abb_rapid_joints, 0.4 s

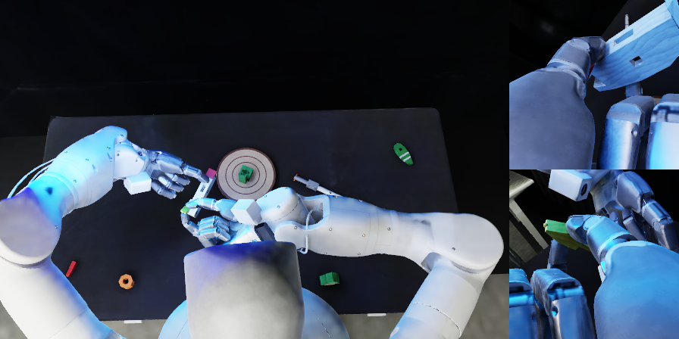R joints 85 -38 3 121 116 -35 5, 329 136 329, 46 88 11, 74 -45 49, 10, tips -42 -85 197, -41 -103 197, -26 -75 100, -5 -78 94, 13 -85 83. L joints 128 -34 -68 84 39 39 -26, 421 110 239, -43 -90 -8, 11 3 -99, 35, tips -44 75 197, -45 119 198, -25 77 99, -4 79 94, 15 84 84. Camera 67 -8 1231, 36 0 -93, -1 -100 -1
T_ROB_R: MoveAbsJ [85.2,-38.4,2.8,120.8,116.4,-35.4,5.1], vmax, fine, tool0;
T_ROB_R: g_MoveTo 10.0;
T_ROB_R: Set_thumb [-41.9,-85.1,196.8];
T_ROB_R: Set_index [-41.4,-102.7,197.0];
T_ROB_R: Set_middle [-25.7,-75.4,100.0];
T_ROB_R: Set_ring [-4.7,-78.0,93.8];
T_ROB_R: Set_little [13.4,-84.8,83.4];
T_ROB_L: MoveAbsJ [127.7,-34.0,-67.9,84.5,39.0,39.5,-25.8], vmax, fine, tool0;
T_ROB_L: g_MoveTo 34.7;
T_ROB_L: Set_thumb [-44.4,74.9,196.7];
T_ROB_L: Set_index [-45.2,119.4,198.2];
T_ROB_L: Set_middle [-24.6,76.5,99.4];
T_ROB_L: Set_ring [-4.3,78.6,94.1];
T_ROB_L: Set_little [14.8,84.2,84.0];

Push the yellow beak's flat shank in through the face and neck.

T_ROB_R: MoveAbsJ [84.5,-37.3,4.6,114.5,125.0,-40.0,-2.7], vmax, fine, tool0;
T_ROB_R: g_MoveTo 0.0;
T_ROB_R: Set_thumb [-41.9,-84.9,196.9];
T_ROB_R: Set_index [-41.4,-102.6,197.0];
T_ROB_L: g_MoveTo 0.0;
T_ROB_L: Set_thumb [-44.4,74.5,196.9];
T_ROB_L: Set_index [-45.1,119.3,198.1];
